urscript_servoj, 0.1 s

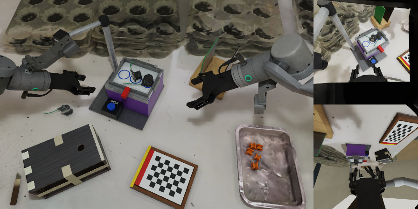R joints 92 54 -85 -95 -121 -42 -48, 472 -90 220, 18 65 -74, -96 26 -1, 71. L joints -77 62 73 -85 -54 44 -42, 551 229 165, 43 -54 -73, -79 -62 -1, 51. Camera 125 21 752, 51 -1 -86, -3 -100 0
servoj([1.6015, 0.9369, -1.4753, -1.6643, -2.1155, -0.7357, -0.8416]) # right
rq_move(4) # right
servoj([-1.3393, 1.0820, 1.2715, -1.4878, -0.9491, 0.7655, -0.7377]) # left
rq_move(74) # left

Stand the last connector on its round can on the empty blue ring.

rq_move(1) # right
servoj([-1.2165, 1.1992, 1.2038, -1.5735, -1.0115, 0.8347, -0.5815]) # left
rq_move(51) # left
